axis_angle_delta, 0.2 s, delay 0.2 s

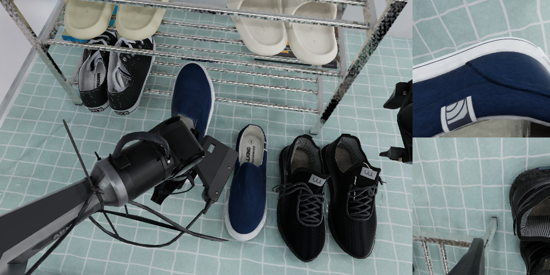R 405 -280 196, 29 3 -96, -96 5 -29, 89. L 287 118 134, 22 14 -96, -93 34 -16, 15. Camera 83 28 690, 46 6 -89, 14 -99 0

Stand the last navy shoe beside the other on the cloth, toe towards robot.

right position: 0.0 0.0 0.0; gripper: 9.0
left position: 0.2 -0.8 0.2; rotation: -0.47 -0.10 0.88 3.7; gripper: 0.0
